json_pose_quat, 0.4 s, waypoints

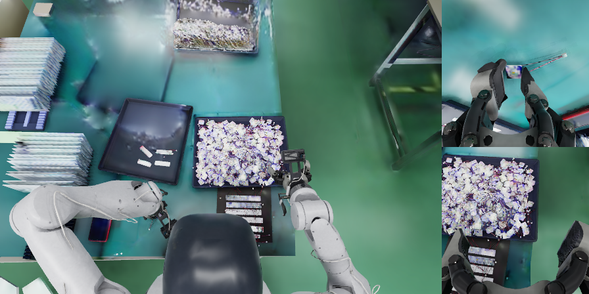R 461 -244 222, 82 12 -56, 14 -99 -2, 121. L 323 227 15, 0 0 -100, -61 79 0, 18. Camera 79 -21 1220, 41 1 -91, 2 -100 0
{"right": {"position": [0.461, -0.244, 0.222], "rotation": [0.040, -0.882, -0.058, -0.465], "gripper": 0.121}, "left": {"position": [0.323, 0.227, 0.015], "rotation": [0.002, -0.325, 0.946, 0.001], "gripper": 0.018}}

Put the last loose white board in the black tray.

{"left": {"position": [0.325, 0.226, 0.062], "rotation": [0.003, -0.324, 0.946, -0.002], "gripper": 0.010}}
